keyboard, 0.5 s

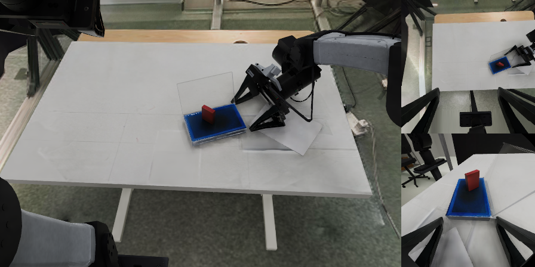R 96 529 455, -83 41 -37, -36 10 93, 98. L -204 232 370, 4 87 49, 100 0 -8, 98. Camera 546, -2 80 60, 100 3 0

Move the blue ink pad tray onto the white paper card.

-
